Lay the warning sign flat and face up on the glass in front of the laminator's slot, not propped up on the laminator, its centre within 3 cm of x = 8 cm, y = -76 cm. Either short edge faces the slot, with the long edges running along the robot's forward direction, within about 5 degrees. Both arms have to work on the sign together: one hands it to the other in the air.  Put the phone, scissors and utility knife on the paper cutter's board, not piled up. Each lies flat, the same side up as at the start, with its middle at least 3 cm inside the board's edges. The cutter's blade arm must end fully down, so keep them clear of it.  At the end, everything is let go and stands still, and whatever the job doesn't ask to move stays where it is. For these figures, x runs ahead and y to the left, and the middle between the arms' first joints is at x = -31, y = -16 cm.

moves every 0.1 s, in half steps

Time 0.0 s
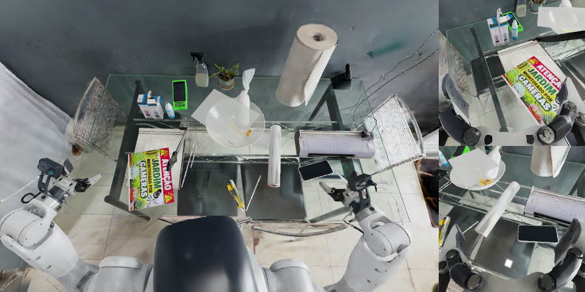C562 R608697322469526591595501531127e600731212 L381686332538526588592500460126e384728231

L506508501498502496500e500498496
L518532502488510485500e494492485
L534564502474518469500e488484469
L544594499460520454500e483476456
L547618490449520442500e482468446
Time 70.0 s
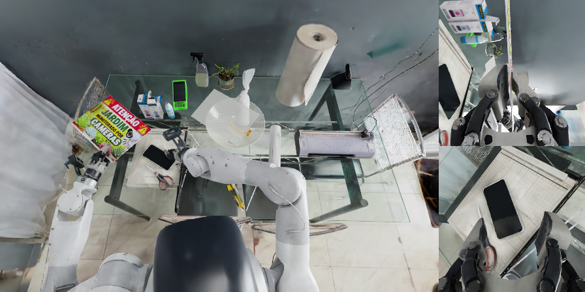C562 R447725366439557556577527558071e551657300 L387703360527502596501400502002e371711221

R536472494489524529500 L554494512500514500498
R538476494489524529500e550500496 L552494514500514500498
R538476494489524529500e546498495 L552494514500514500498
R540476495491524529500 L550494512500514500498
R540474495492524531495 L550494512500512500498
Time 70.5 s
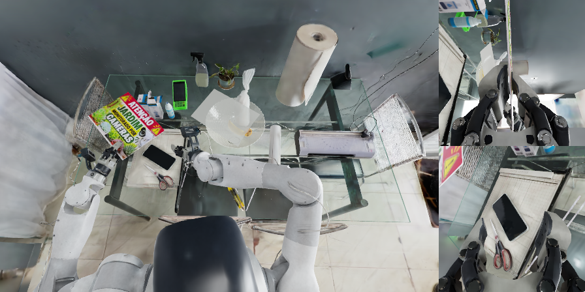C562 R456718366439546564578550539071e563658300 L399702363537502593501400502002e369709226

R539480491490522531495 L550494512500512500498
R541480491490520531500e543506491 L552494512500514500498
R539478493492520533500e539500487 L550494512502514500498
R544478497494520531500 L548496512502512500498
R546480497492520533500 L550496512500512500498
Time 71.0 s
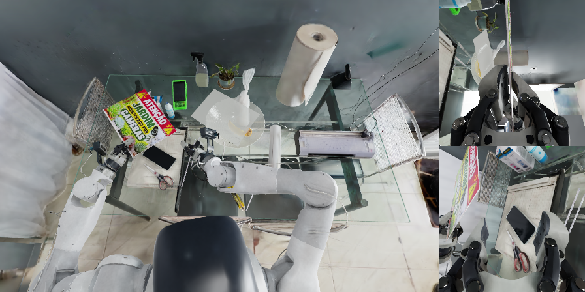C562 R467711365441532574564575518066e576662298 L413701366548502588501400501002e367708234

R544480495492520535500 L550494512500514500498
R541480493492518535500e531502486 L550494512500514500498
R541482493492516537500e526492485 L548496512500512500498
R548480496496518535500 L550496512500512500498
R550482496496516535500 L550496512500512500498
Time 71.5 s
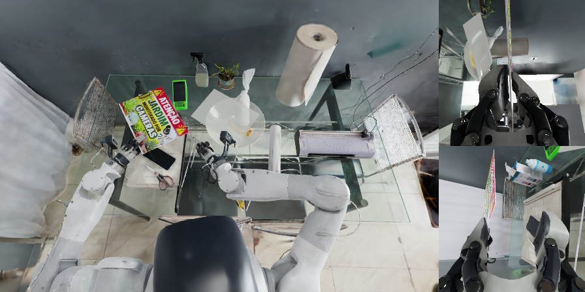C562 R478705364446517582537593506066e584665294 L425700369557502582501400501002e367708242

R546482495494514535500 L550494512500514500498
R546480497494514537500e524498485 L550494512500514500498
R546480495494514537500e520490484 L548496514500512500498
R546482497497512529500 L548496514500512500498
R542482497499508524500 L550494512500512500498
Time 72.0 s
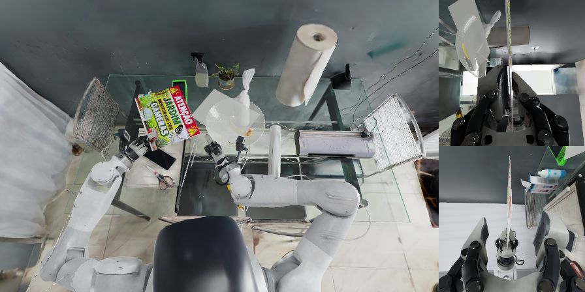C562 R489699363452504588508600500066e591666291 L437699372566502575502400501002e369710251

R530488496498506516500e514490486 L550494512500510500498
R522492497499504510500e505478489 L550494512500510500498
R510494499 L548494510500508498498
R504500500 L545494509
L542496501
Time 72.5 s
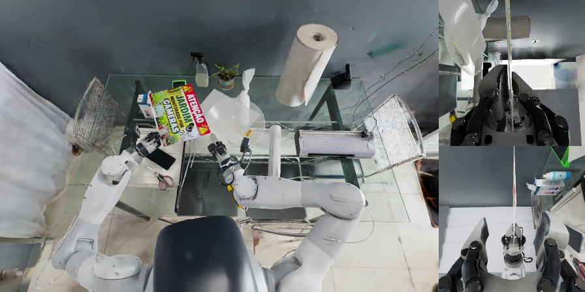C562 R492697363454501589502600499066e593664289 L448698374570502571501400501002e374713258

L541496493500504500498
Re492480499 L536496482
Re490478499 L531496476
L527500473
L519500476
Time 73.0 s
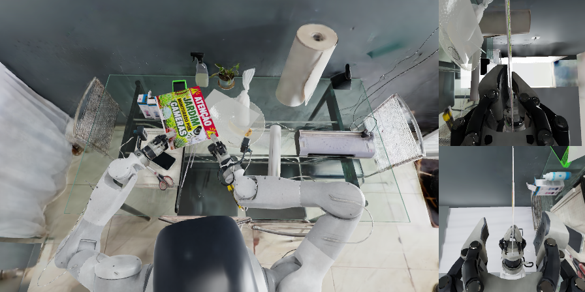C562 R493697363454501589502600499066e592662289 L456697370572502570502400501002e375715258

L512500478
L507500487
L505502489
L505500489
Re494484499 L505500487
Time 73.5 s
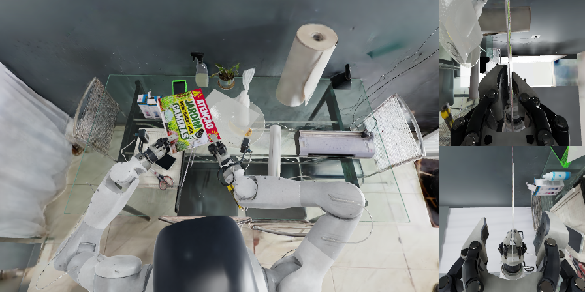C562 R493697363454502589501600499066e592662289 L458697367572502570501400501002e374715256

Re494484499 L505500489
L503502492
L503500492
L503500492
L503500494
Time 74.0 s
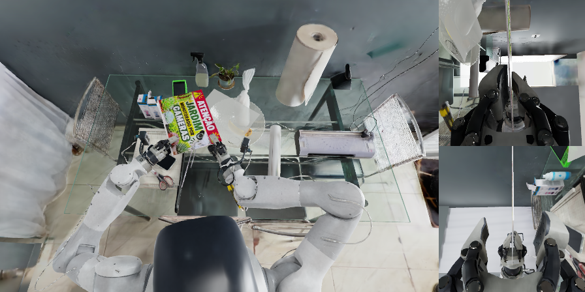C562 R493697363454501589502600499066e591660289 L459697365572502570501400501002e374715255

hold
hold
hold
hold
R500500500500500500460
R500500500500500500460
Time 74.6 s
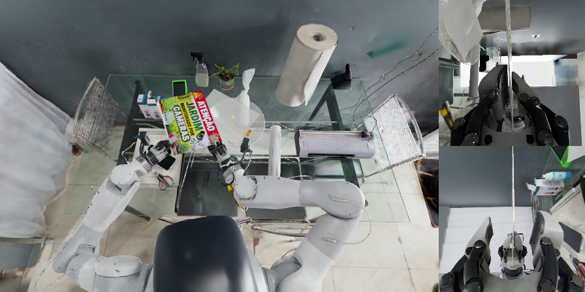C562 R493697363454501589502600499044e591660289 L459697364572502570502400501002e374715255

R500500500500500500460
R500500500500500500466
R500500500500500500478
R500500500500500500494
hold
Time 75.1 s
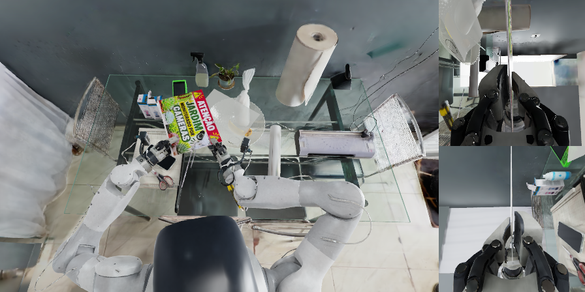C562 R493697363454501589501600499003e591660289 L459697364572502570501400501002e374715255

hold
L500500500500500500514
L500500500500500500513
L493500495500500500533
L486500488500500500525
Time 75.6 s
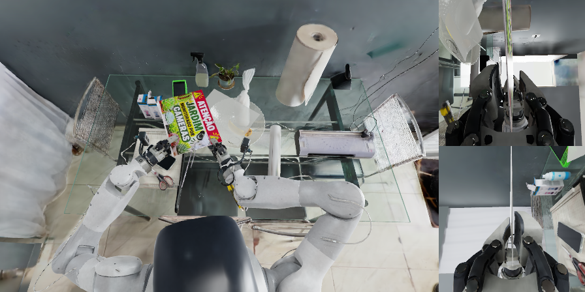C562 R493697363454502589502600499003e591660289 L458697364572502570502400501029e373714253

L477500475500500500515
L468500466
L463500462
L463502462
L466494464
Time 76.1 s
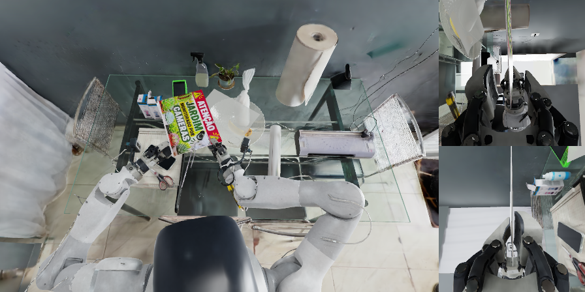C562 R493697363454502589502600499003e591660289 L450697356572502570502400501037e368709243

L468486470
L473482475
L479486478
L488492487
L486486484
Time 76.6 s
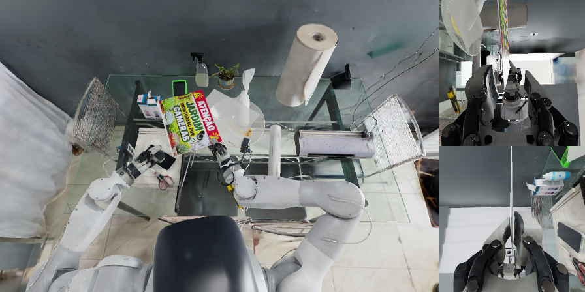C562 R493697363454502589502600499003e591660289 L444694350571502570502400501037e366706236

L477476475
L484480482
L493492495
hold
hold
R502498502e506502497
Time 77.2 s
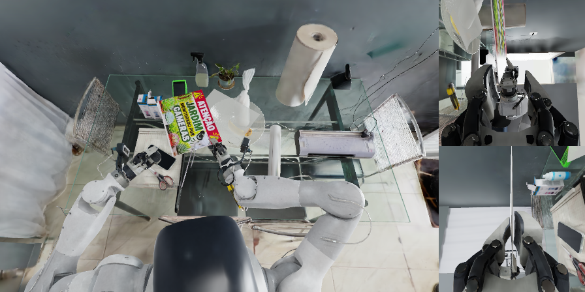C562 R493697363454501589502600499003e591660288 L442691348571502570502400501037e366705233

R510494503500498502499e513506492
R523488507e528512483
R535484510502500504499e539518475
R546476511505498505499e547524468
R558478511503498506499e555530457
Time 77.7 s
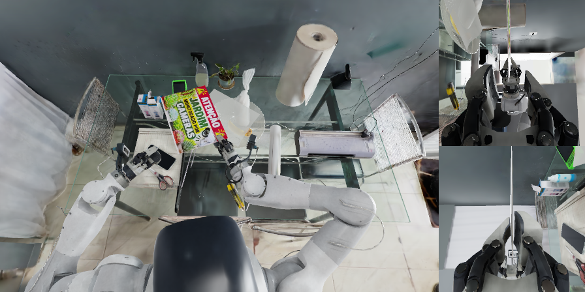C562 R500692364452498588498600502003e600664282 L442691348571502570502400501037e366705233

R572474512505500507499e562536446
R582474508505500507499e565542436
R593478503505500505499e566546424
R602478498506502503499e562550412
R610484493504504502499e555552403
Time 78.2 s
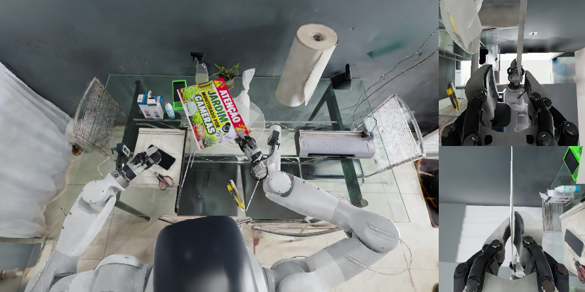C562 R522686365451491587495600507003e615675264 L442691348572502570502400501037e366706233

R617490486504504502499e548556394
R622496478504504502499e539558385
R625506469502506500499e526556378
R624512459502508498499e513554376
R621520451500508496499e501552373
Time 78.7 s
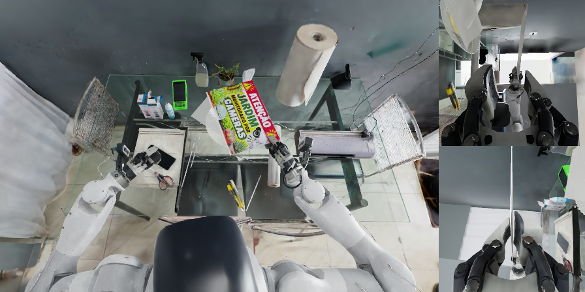C562 R551686357454489588496599511003e622689235 L442691348572502570502400501037e366706233

R618530444496508496499e489548374
R612532438496510496499e476548378
R601536434494510497499e466542385
R591538431492510497499e457536392
R582540430492508497499e452530401
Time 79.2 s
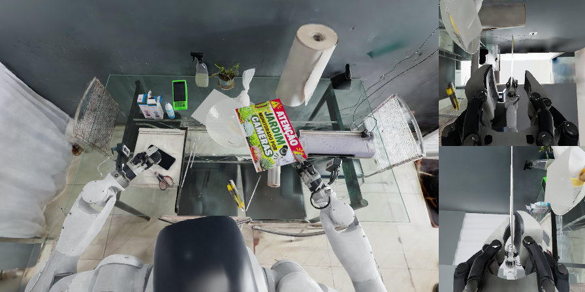C562 R577695341459495591501600506003e615699206 L442691348572502570502400501037e366706233

R572540429490508497499e449524411
R562540432490510499499e446520422
R549536438490508499499e450516433
R538532445490506501499e455512447
R531526456492504501499e463508458
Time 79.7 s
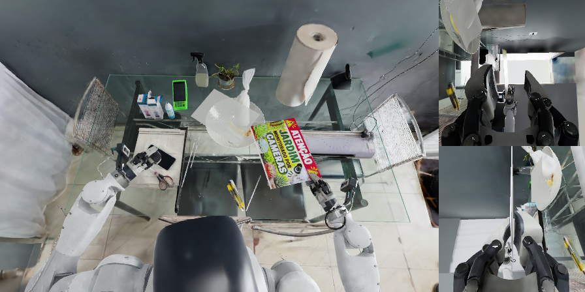C562 R589704325465503593503600497003e603704189 L442691348572502570502400501037e366706233

R520520467494504501499e470506471
R514512480e482504482
R503506492e493500493
R500504498
hold
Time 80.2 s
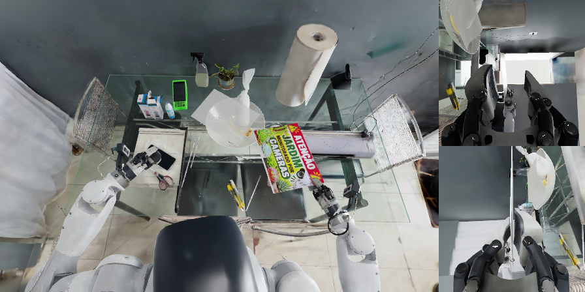C562 R592706322466505594503600496003e600705185 L442691348572502570502400501037e366706233

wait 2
R510504499e500500500
R540510497500504500499e500500502
R578520493500508500499e502502502
R613528487498512500499e503504506
R640534475498514500499e505506507
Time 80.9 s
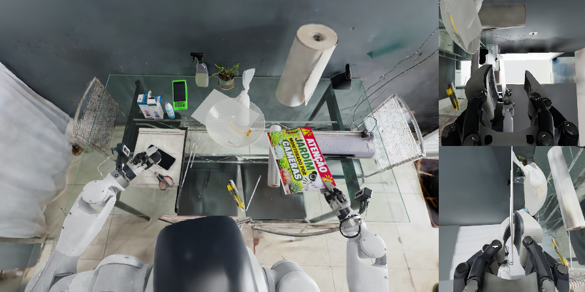C562 R608711319471506595502600494003e600705186 L442691348572502570502400501037e366706233

R657536463500516500499e505506507
R663542449498518500499e505506509
R657544435498518498499e505506507
R644542427498518498499e505504507
R626538427498516500499e505504507
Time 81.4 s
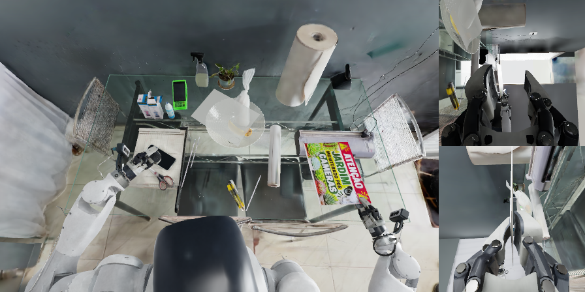C562 R645722304484508598502600492003e601706187 L442691348572502570502400501037e366706233

R603532431498514500499e505504507
R576522445498510500499e503504506
R544512465498506500499e502504504
R519502488e500502502
R504498500
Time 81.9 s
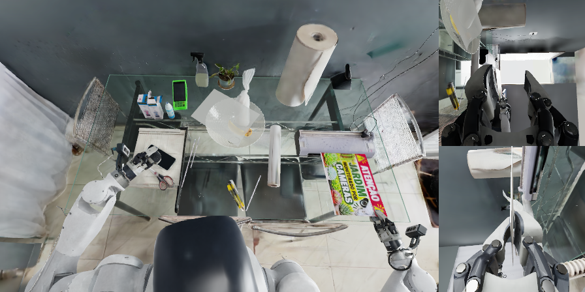C562 R658726294490510599501600490003e602707188 L442691348572502570502400501037e366706233

hold
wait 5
R500508500
R500518500
R498540500 L500500500500500500510
R498552500e497528512 L500500500500500500510
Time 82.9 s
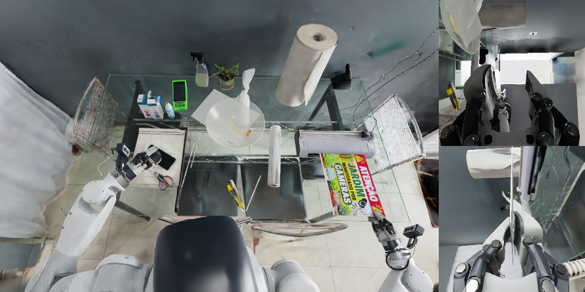C562 R658729294490509599502600491003e602708189 L442691348572502570502400501040e366706233

R498560500e498530514 L500500500500500500515
R502558500 L500500500500500500510
R500562498 L500500500500500500515
R498562500 L500500500500500500511
R498562500 L500500500500500500507
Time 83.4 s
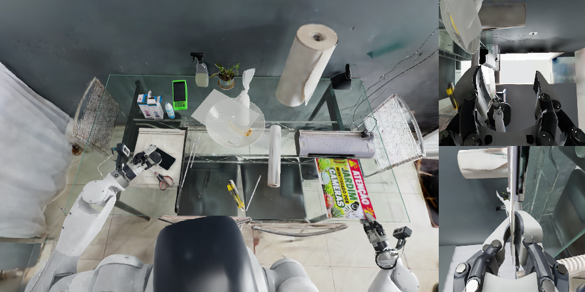C562 R658745294490509599502600491003e602714193 L442691348572502570502400501063e366706233

R500560500
R500556500
R498554502
R498540502496500500514
R498528502490500501505
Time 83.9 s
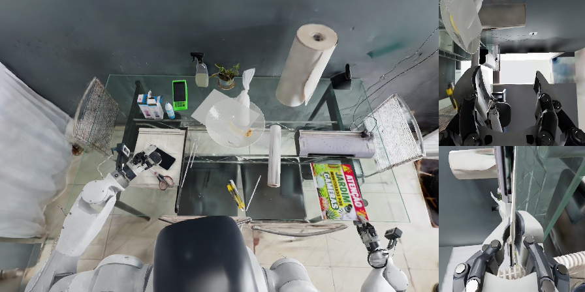C562 R658757294490511599501599489007e603717197 L442691348572502570502400501064e366706233

R500512502478500501510
R496508500468500502507
R496498502464498502517
R496500500460498503512
R498500502460498501516
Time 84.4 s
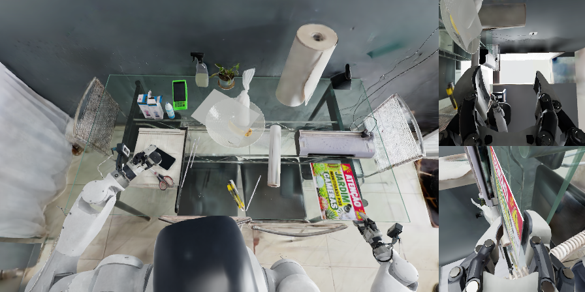C562 R659758295489539591499592461026e606707195 L442691348572502570502400501064e366706233

R496500502460498501511
R496502502460498501513e511482507
R498504502460498501508e512494515
R501496510466500502511
R499498510466500502507
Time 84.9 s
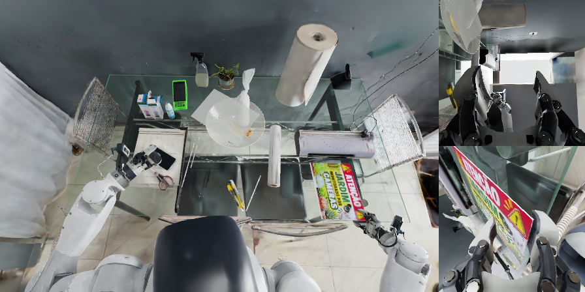C562 R658759296488568572497572431045e610701197 L442691348572502570502400501064e366706233

R497504494470500502507
R498504484478500501500e503506510
R498496470488500501500e489522493
R498478470
R504464469502500500515
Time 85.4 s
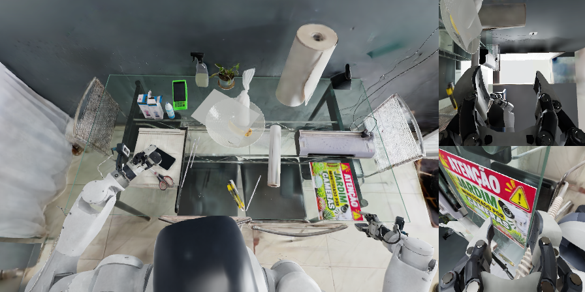C562 R658756291487577563497563422053e611701198 L442691348572502570502400501064e366706233

R505460473500500498515
R506462479498502498510e489518493
R504470481e492524497
R504468496
R503478494502500500505
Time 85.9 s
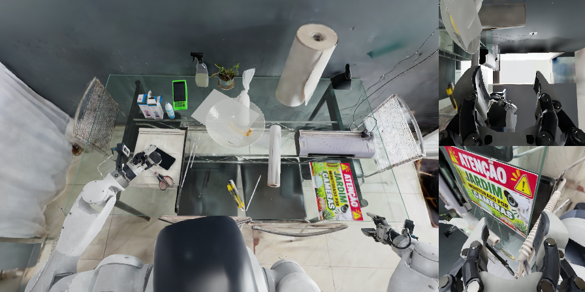C562 R659748287487577563497563422066e609703196 L442691348572502570502400501064e366706233

R503486490500500500505
R503490490
R503492492e498510502
R503492492e498512502
R502490496
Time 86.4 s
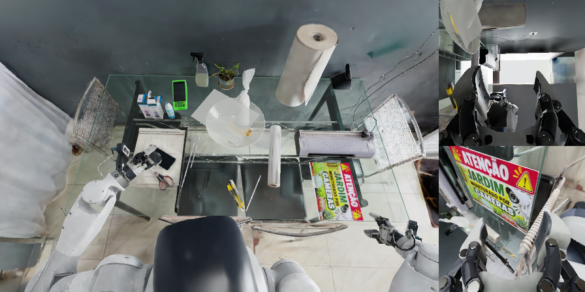C562 R659745286487577562497563422070e609704196 L442691348572502570502400501064e366706233

R503492494
R501494494
R501498494
R500502496
R500504496
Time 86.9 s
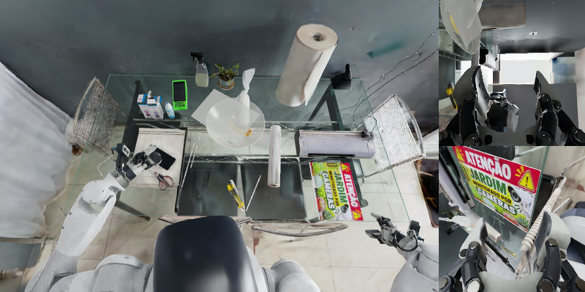C562 R660743285487577563497563422070e609703196 L442691348572502570502400501064e366705233

R500504496
R502504496
R502504496
R500502496
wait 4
L498502502e498498500
L493506507498498502500e494490501
L483514512493496507500e488476503
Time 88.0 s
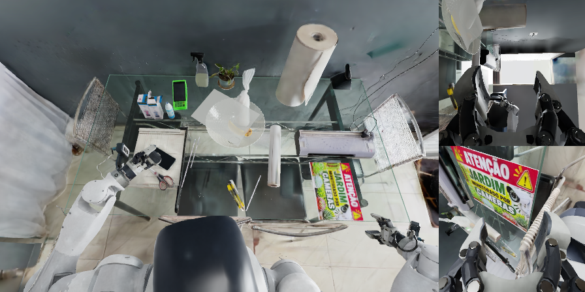C562 R659744285487577562497563422070e608703195 L441692348571504570503400502064e365704233

L476520519489492509500e485464506
L467524526487490512500e481452508
L461528529484490514500e477442513
L456530533482488518500e478430519
L454530538480486520500e481420524
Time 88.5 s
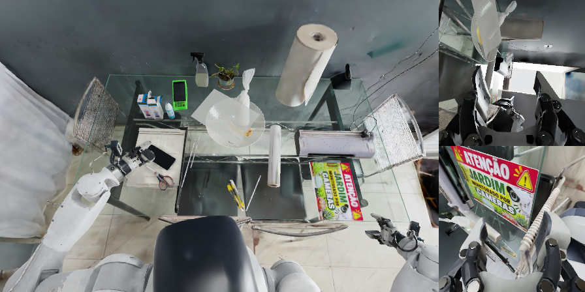C562 R659744285487577562497563422070e608703195 L432698355563521575513402517064e361690237

L454530540479484523500e484412532
L457526543479484527500e491406539
L461522545481486528500e498400549
L467518546481486528500e507398556
L479518547479488531500e518398564
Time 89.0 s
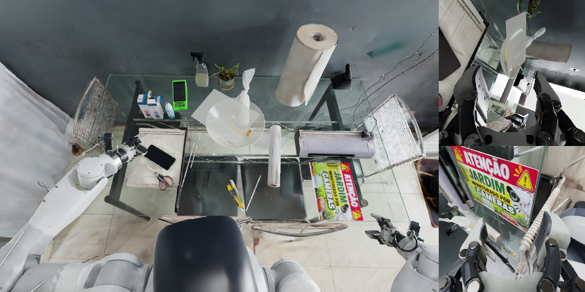C562 R659744285487577562497563422070e608703195 L423703365547545576528411536064e359669246

L493514547481490530500e531398573
L508512547484490532500e544402579
L525516543482492532500e556412586
L547518541484496532500e569420593
L567522536484498532500e582432595
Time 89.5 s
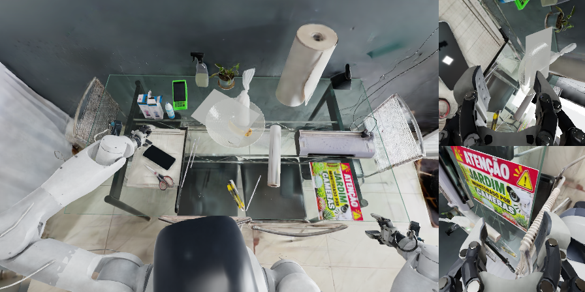C562 R659744285487577562497563422070e608703195 L429708376523569569548431554064e374644269

L586532526484502532500e594444596
L605538518485504530500e604458592
L617548504483506528500e613472587
L630556489483510526500e619484583
L638564474483512524500e623498572
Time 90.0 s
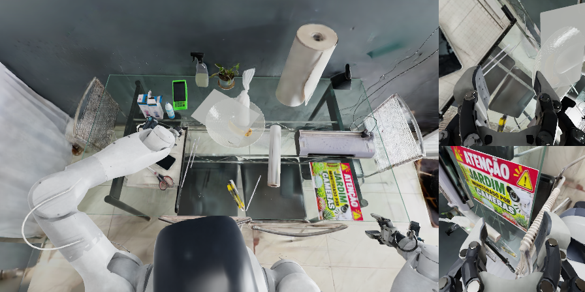C562 R659744285487577562497563422070e608703195 L456719377506582556565454560064e401636291

L644572455482514522500e626510564
L646578440482516520500e625520554
L642580425482518520500e624528544
L636580409482518518500e621534532
L629578398480518516500e613538521
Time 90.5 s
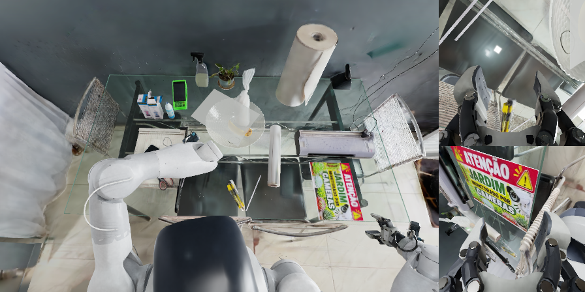C562 R659744285487577562497563422070e608703195 L491738359497591541579477557064e431641302

L618574391482518514500e606542512
L606566389483518512500e597542505
L594560388483518512500e588540498
L580552394483516510500e578538493
L567544401485514510500e567534490
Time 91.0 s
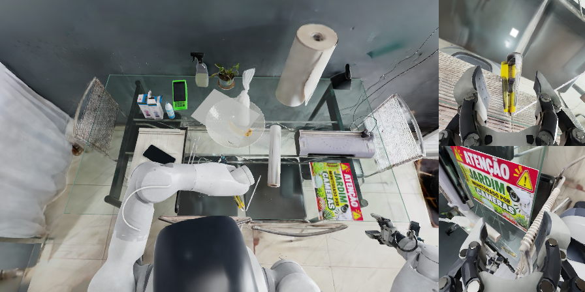C562 R659744285487577562497563422070e608703195 L514754331492596528588494547064e453650302

L554534413489512507500e555530489
L544526428491510505500e543524489
L530518448492508503500e529518493
L517510470496504502500e517510494
L507504487e508504497
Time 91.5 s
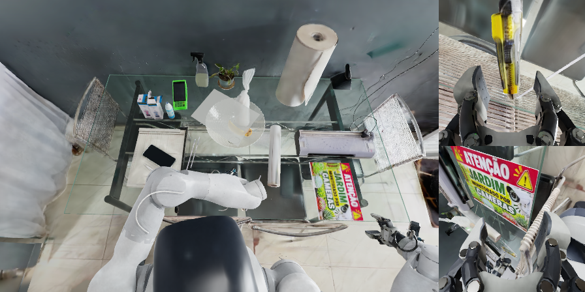C562 R659744285487577562497563422070e608703195 L521759318490597522591500541064e462655300

L504502498
hold
hold
hold
L498504504
L495508509500502500500
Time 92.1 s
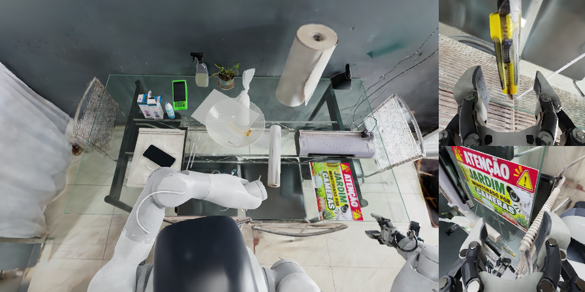C562 R659744285487577562497563422070e608703195 L522759318490597522591500541064e462655300

L491520511
L489528511500502500500e507498495
L493528507e515494490
L493520509
L497512506
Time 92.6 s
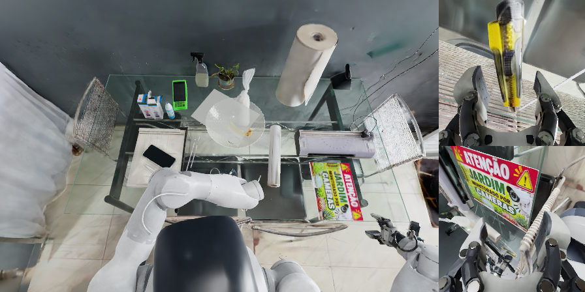C562 R659744285487577562497563422070e608703195 L520764319490597522592500539064e463656300

L498510502
L500504502500500500460
L500502500500500500460e511488491
L500500500500500500460e511486489
L499498506502500500466
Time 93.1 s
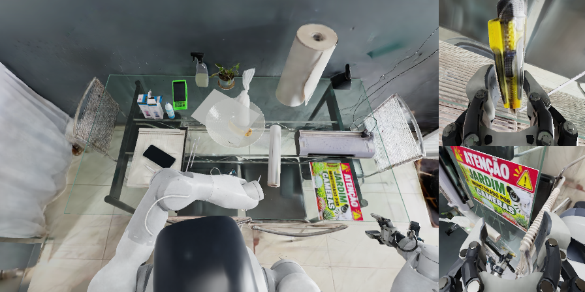C562 R659744285487577562497563422070e608703195 L520765319490597522592500539034e465655299

L498498504502500500466
L500500500500500500466
L500494498
L500488500
L500480502
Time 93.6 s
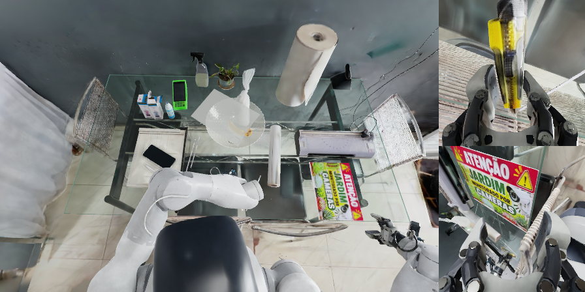C562 R659744285487577562497563422070e608703195 L520764319490597522592501539034e465654299

L500476502
L500482502
L500492502
hold
hold
L498488500
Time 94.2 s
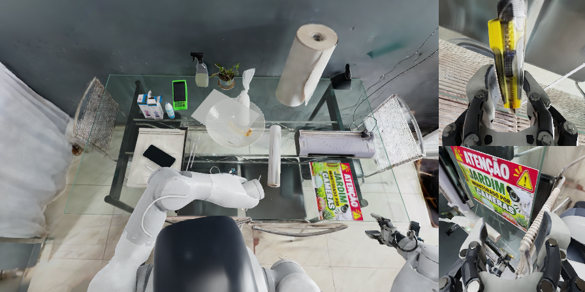C562 R659744285487577562497563422070e608703195 L520761319490597522592500539034e463652298

L498478500
L486462504
L473448507500498500490
L451440514500494500490
L436438518502494500490
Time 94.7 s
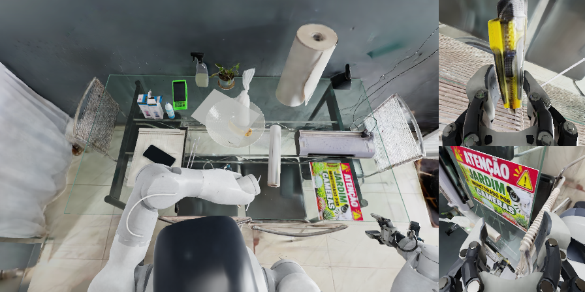C562 R659744285487577562497563422070e608703195 L513751321490597522591501542034e457644298

L427442517502494500490
L427446515
L447460510500496500490
L464472506e481460478
L482488502e500472480
